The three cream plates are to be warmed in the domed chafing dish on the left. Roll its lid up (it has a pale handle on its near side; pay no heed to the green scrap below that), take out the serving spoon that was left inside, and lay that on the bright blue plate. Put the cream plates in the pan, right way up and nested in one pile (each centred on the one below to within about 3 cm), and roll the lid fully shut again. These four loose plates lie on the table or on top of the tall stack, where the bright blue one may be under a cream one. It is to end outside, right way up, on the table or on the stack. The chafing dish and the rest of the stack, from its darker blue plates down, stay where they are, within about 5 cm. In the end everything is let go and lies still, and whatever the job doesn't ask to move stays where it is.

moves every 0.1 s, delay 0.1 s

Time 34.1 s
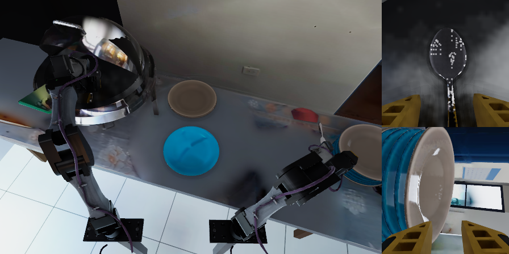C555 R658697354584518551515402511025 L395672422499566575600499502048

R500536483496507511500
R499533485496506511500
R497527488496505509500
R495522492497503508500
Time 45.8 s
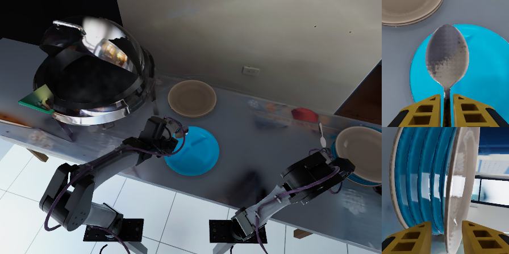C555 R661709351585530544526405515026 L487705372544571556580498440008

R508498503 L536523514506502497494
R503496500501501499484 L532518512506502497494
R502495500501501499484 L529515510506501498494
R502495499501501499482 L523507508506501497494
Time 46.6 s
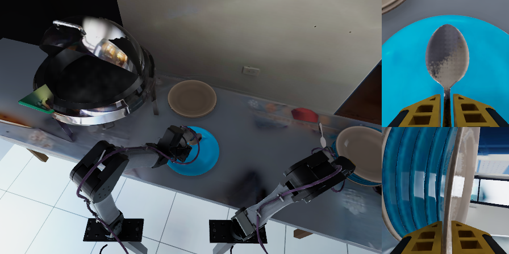C555 R663709351585530544526404514004 L498719375546570554577499436008

R501475499500501501497 L508491504504499498494
R501472498 L508491504504499498494
R500470498500501502497 L507492504503500498494
R500473499 L506493504
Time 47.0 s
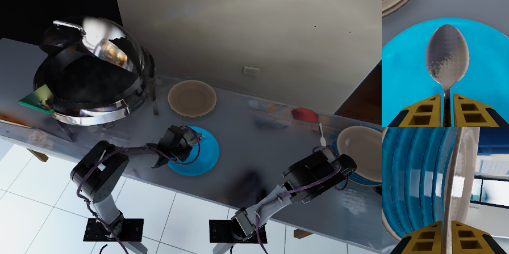C555 R663707351584534543529406516004 L499718375547569555577499436008

R500475499 L504494504
R501477500502501497497 L503495503
R501478499503501497497 L503496503
R501478499503501497497 L502497502
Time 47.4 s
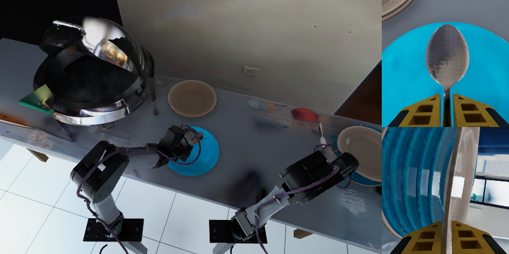C555 R663706351583536543531407517004 L500717376547568556577499436008

R501478499503501496497 L501498501
R501479500503501496497
R503481501503501496497
R504482501503501495497
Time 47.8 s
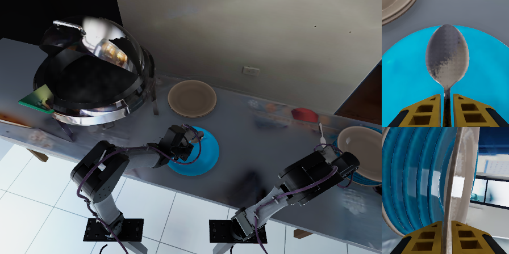C555 R662705351582537543533407518004 L500717376548567557577499436008

R504483501503501495497
R504484501503501495497
R504486501503500495497
R504489501502500496497
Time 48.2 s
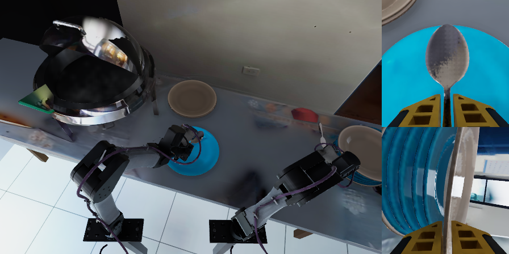C555 R662703351583536543532407517004 L500717376548567557577499436008

R504491502502500496497
R503492502502500497497
R502494501
R501497501
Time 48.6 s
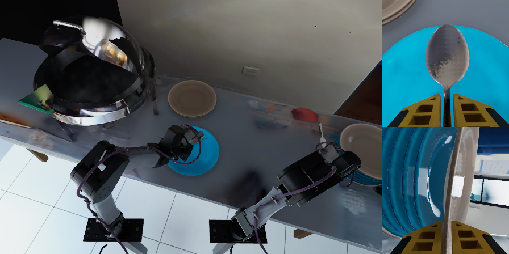C555 R663701351584533544529406515004 L500717376548567557577499436008

hold
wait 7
R499499501 L502505501
R499496502 L504509502
R495490509499497500497 L508517504
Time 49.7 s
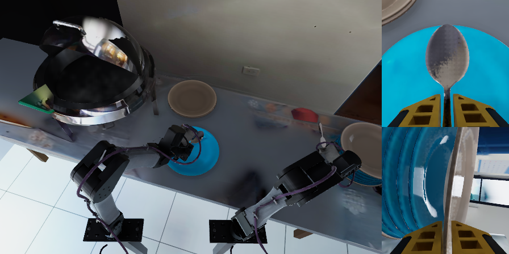C555 R663700352584532544528405514004 L500717376547568556577499436008

R490485516499495501497 L511523506
R481483529498491502497 L510522507
R473485540497488503497 L508518507503499499494
R465493550496484504497 L506512507503498498494
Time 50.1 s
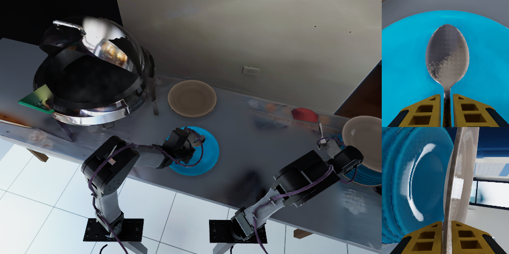C555 R661692358583528549524404514004 L502726376547570554576499435008

R459502555495482505497 L504509506503498498494
R454510556494481506497 L502507504503498498494
R451514556494480506497 L501505503502499499494
R448514554494479505497 L500504501502499499514
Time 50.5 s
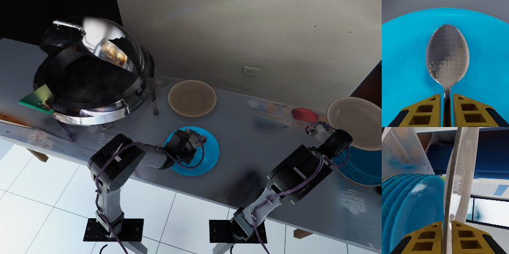C555 R649689377573529562523404518004 L504727378548568556577499436008

R447513553494479504497 L499505500501499500506
R445515550494479503497 L498505499500499500519
R443517549493479503497 L497507498499499501512
R441522546492479503497 L497508497499499501511
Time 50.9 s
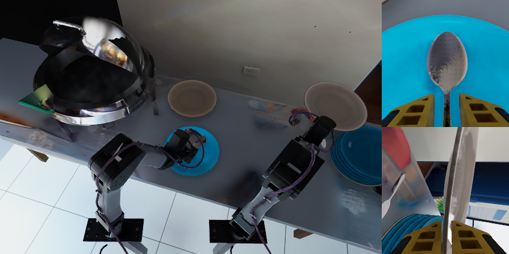C555 R634688394559529575519404522004 L504727378548566557577499436027

R440527544491479503497 L497508497
R438532541491479502497 L496503496
R437538539490479502497 L495497495
R435543537490479503497 L493485492498498500500
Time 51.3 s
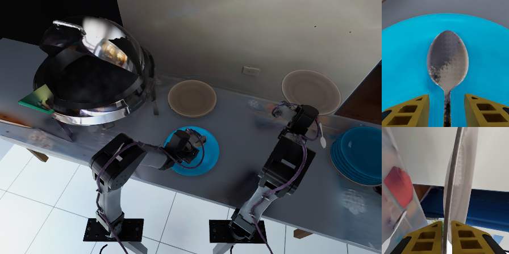C555 R615687408544529585514404525004 L504727378548567557577499436030

R435545535490479502497 L491474489498496498500
R433544531490479502497 L487463484495491493510
R432541529491479501497 L484457480493486488510
R431539527492479500497 L480464479489481484512
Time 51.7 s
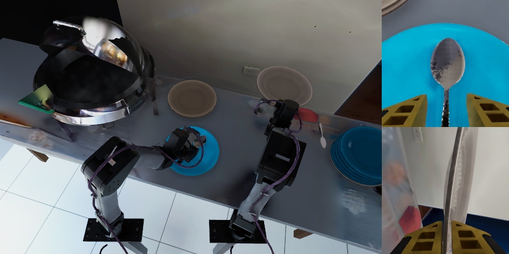C555 R595692419526533591510406531004 L503717376549563560581493441039

R430538525492479499497 L476473479486478482507
R429538521493479499497 L474486484483476481506
R428537518493479499497 L473493489482476480500
R427536515494479499497 L472496493482475479500
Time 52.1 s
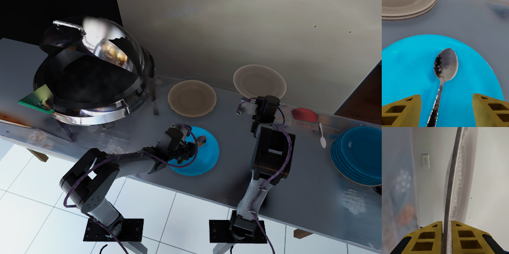C555 R574697426509536593504407535004 L499709372549560563587470461047

R427535513494479498497 L471496495482474478500
R426535509495479498497 L471493496483474477506
R426536506495479498497 L473492497484475476505
R425537502495479498497 L473492497484475476505
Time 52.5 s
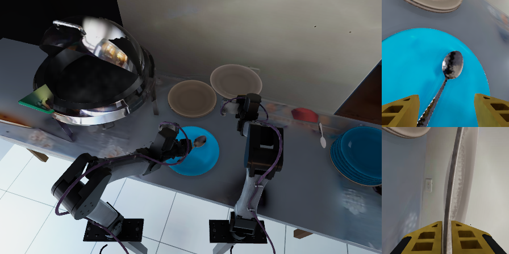C555 R551701431491536593498407536004 L492708373546560566584448489052

R425537499494479497497 L473494496484476476500
R427536496494480497497 L474494495484476476500
R429535494495480497497 L475494494484476476500
R439535492495482497497 L475494494484476475505
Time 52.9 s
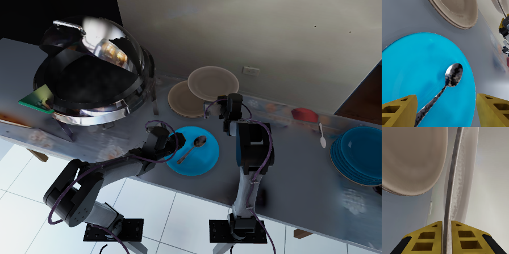C555 R529704431475537589490407536004 L485705374542558570569430517054

R447535491495484497497 L475495493483476475505
R462534492495488497497 L475496493483477476505
R471531494495490497497 L477497493484479477500
R482529495495492497497 L481499492486483481500
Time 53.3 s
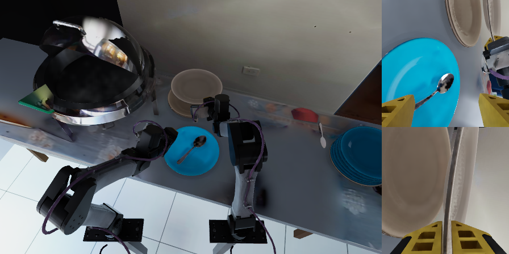C555 R515706430466538586486408536004 L479702375539557572544420540060

R489527496495494497497 L484501491488487485500
R492528495495495497497 L489503490491492491500
R492529495495495497497 L492504490493496495500
R492530495495495497497 L494503491495499498500
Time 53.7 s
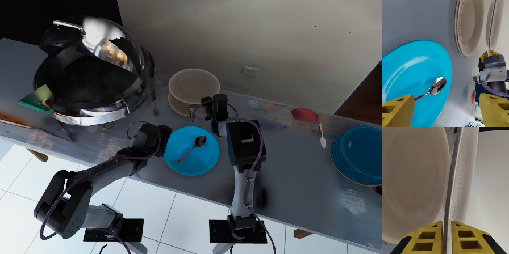C555 R515706431465538586486407535004 L476702375537558572529419550060

R492530495495495497497 L494503491496500499500
R493527494495496497497 L494503491497500500500
R494517495496497498497 L494502492497500500500
R497507496498498499497 L495502493
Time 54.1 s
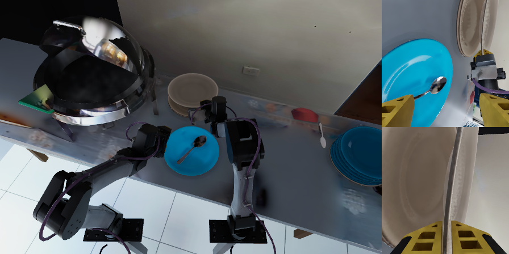C555 R513712430463541583483409537004 L476702374537559572528419552060

R499503497 L497502496
R501503498 L498503497
R502503498 L499502498
R502503498
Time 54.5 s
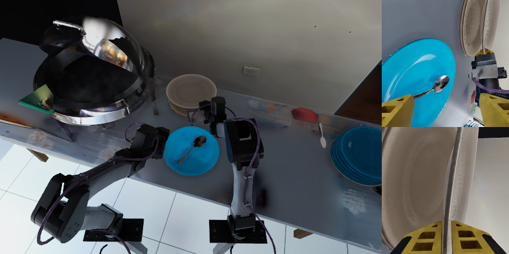C555 R512712430462541583482409537004 L475703373537560570528420554061

R502503498
R502503498 L500498501
R502503498
R502503498
R502502499
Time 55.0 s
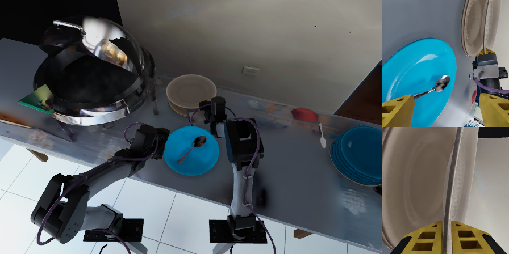C555 R512713430462542583482409538004 L475703373537560570528420554061

R501501499
hold
hold
hold
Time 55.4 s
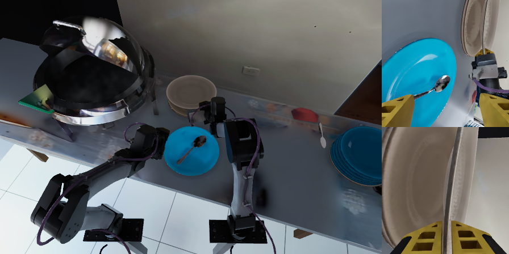C555 R512713429462543582482410538004 L475703373537560570528420554061

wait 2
R501504501
R501507502499500500497
R501513503497500499497
R500520505496500498497
R500520505496500498497
R500516506497500499497
R500505507499500499514
R499501507
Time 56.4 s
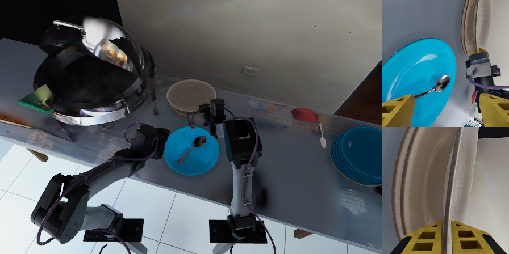C555 R512718429462546581481411542006 L475703373537560570528420554061

R499502506500500499507
R499503505
R501505502
R502508498
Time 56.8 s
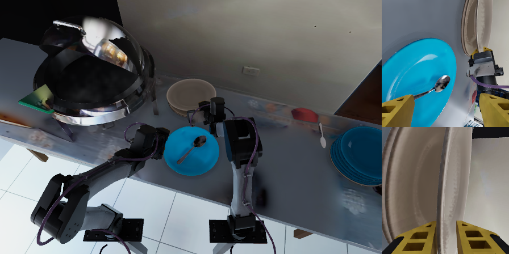C555 R512716430462544581481410540014 L475703373537560570528420554061

R506512490
R510515482
R514517474
R517511471
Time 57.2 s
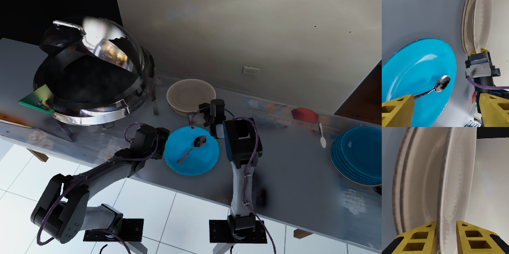C555 R513721426462547580480412543014 L475703373537560570528420554061

R520493472 L502500506
R523487467 L503501511
R527476469 L507504524
R529470471502501500500 L511506537500499500500
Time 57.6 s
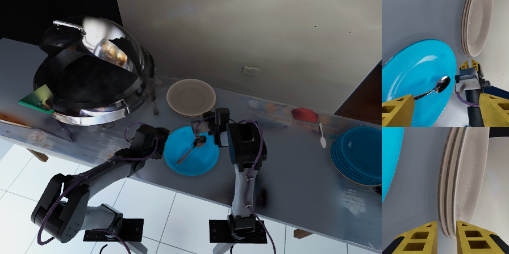C555 R519720417463547580481412543014 L474704374536561570528421554061

R534470470501505500500 L515506550
R537477466499508499500 L517505557502498499500
R540485464495513499500 L518506561503498498500
R543492464493517499500 L519507561503498498500
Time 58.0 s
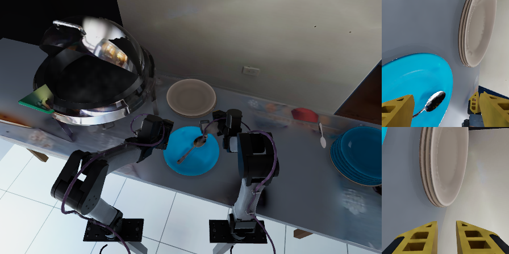C555 R530707410468541586484409537014 L479707390534562570528422556061

R547496465491521500500 L517510559502498499500
R550499465490525500500 L516511556502498499500
R552500465490527501500 L514515548
R553501464490527501500 L512520540500498500500
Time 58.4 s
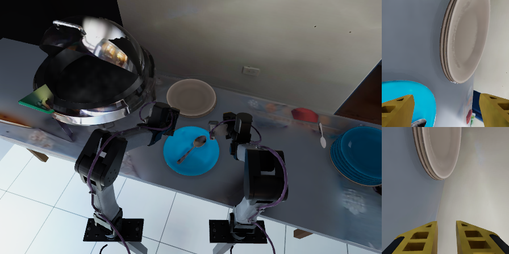C555 R542699402484540590490408539014 L484710408534560572526420555061

R551504465489526502500 L510525529
R549506465489526502500 L508527522
R538511470489521502500 L507526517
R529516473489517502500 L506525515
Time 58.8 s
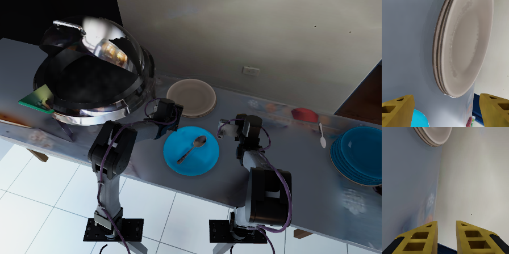C555 R554692395503540592499408540014 L487716414533561572526421556061

R520520479489512502500 L505519514
R514521482490509502500 L504516511
R510520484491507502500 L504511509
R509518486492506502500 L503509508
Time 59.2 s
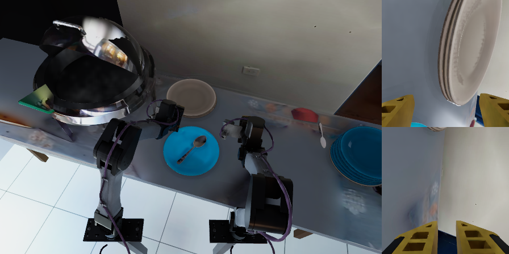C555 R557693393507543590502410543014 L488719416533561572526421555061

R508516486493506502500 L502509507
R508515487494506502500 L502510506
R507513489495505501500 L502511505
R505509493496503501500 L501510503
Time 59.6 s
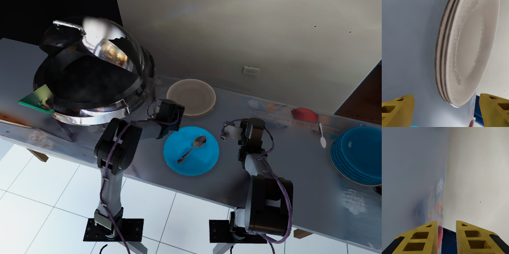C555 R559696390510547588505412547014 L488720417533561572526420555061

R503504497 L500506502
L500504500
L500504499
R499498501 L500504498
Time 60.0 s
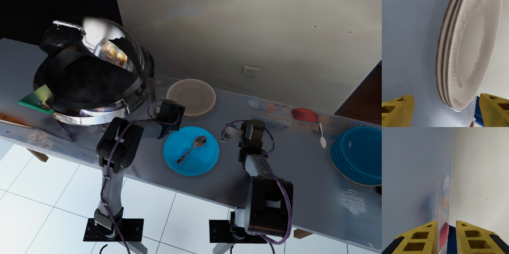C555 R559698389511549586506413549014 L489720418533560573525420555061

R499498501 L500503498
R499498501 L500503498
R499498501 L500503498
R499498501 L500503498
R499498501 L500503498
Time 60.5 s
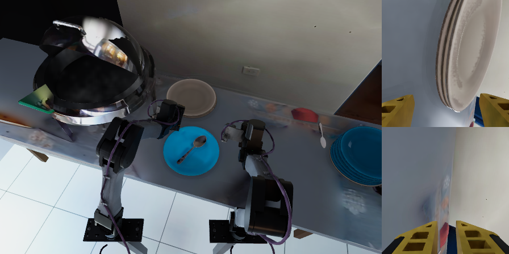C555 R559698389511549586506413549014 L488720418533560573525420555061

R499498501 L500503498
R499499501 L500503499
R499499501 L499503499
L499503499
L500502499
L500502498
L500502499
L499502499
L499502499
L500502499
R504496498500502500500 L501503502
R508493495500504500500 L502505506
R517486487499508500500 L503507512
R526483479496513501500 L505509516
R536479471494518502500 L507510518
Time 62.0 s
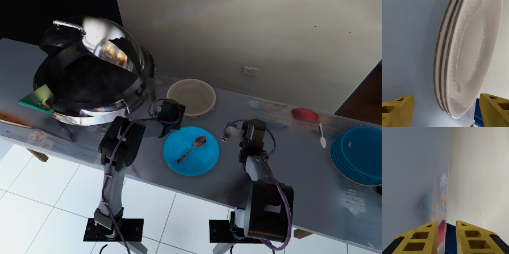C555 R562693386516547587508412547014 L490722422532560573524420555061

R541476467492522503500 L507511518
R544474464491523503500 L507510516
R545476462490524504500 L506508515
R541482462489522504500 L506506514
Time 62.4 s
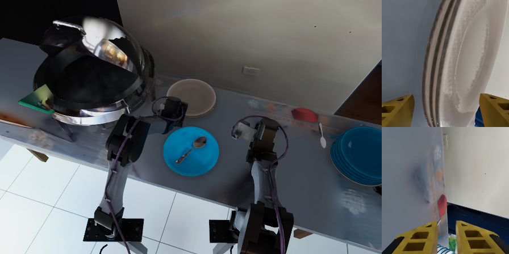C555 R575682377533549581519413545014 L492725428532559574524420554060

R536487464488520504500 L505508512
R525493471490515504500 L503509507
R518496477491512504500 L501509502
R510500484493507503500 L500508499500501499488
